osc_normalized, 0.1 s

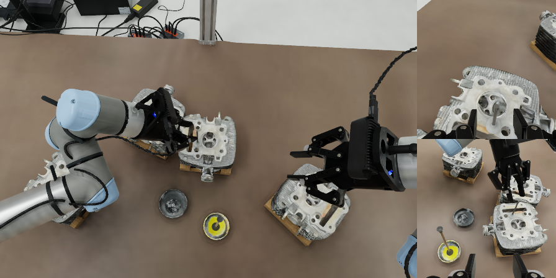R 375 -207 351, 20 65 -74, 98 -19 10, 44. L 513 13 189, 23 -67 -71, -95 -33 0, 44. Camera 210 -29 846, 40 -1 -92, 4 -100 3

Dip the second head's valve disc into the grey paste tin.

[0.000, 0.000, 0.000, 0.000, 0.000, 0.000, -0.01, -0.003, 0.004, 0.004, 0.000, 0.000, 0.000, 0.01]
